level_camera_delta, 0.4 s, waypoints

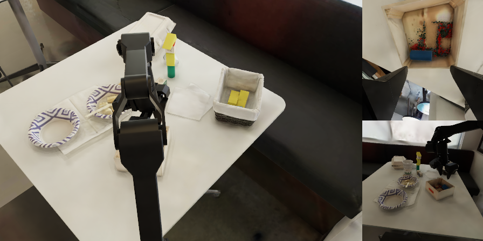R -69 627 482, 13 97 -21, 25 17 95, 72. Camera 737, 0 77 63, 100 0 0

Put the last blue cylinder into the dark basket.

R490514491493491498499
